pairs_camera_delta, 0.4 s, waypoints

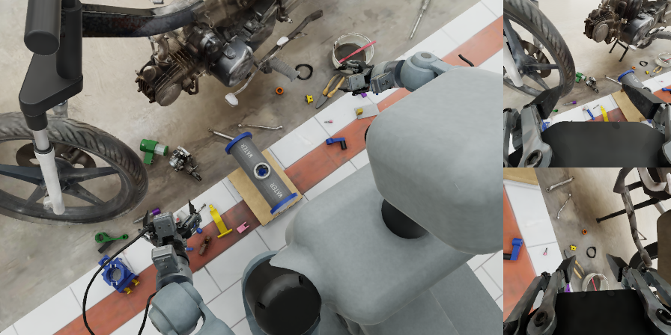R 278 -284 1288, -54 -13 83, -29 -90 -33, 60. L -206 94 998, -21 -60 77, 97 -25 6, 101. Camera 1376, 0 -25 -97

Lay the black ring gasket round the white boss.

R: position x=-25 y=-22 z=+81 rotation rx=+12.6 ry=+15.3 rz=-30.4 grip=-1
